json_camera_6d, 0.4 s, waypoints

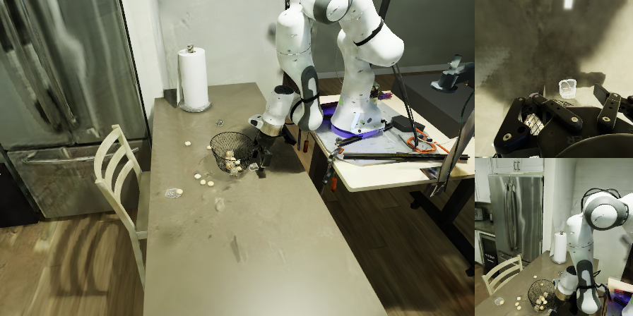R 82 27 1256, -25 80 55, 24 60 -76, 88. Camera 823, 0 -78 -62
{"arm": {"position": [0.082, 0.027, 1.256], "rotation": [0.939, 0.061, 0.339, 0.236, 0.603, -0.762], "gripper": 0.088}}

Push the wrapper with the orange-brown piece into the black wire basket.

{"arm": {"position": [0.083, 0.026, 1.256], "rotation": [0.939, 0.052, 0.340, 0.242, 0.603, -0.760], "gripper": 0.084}}
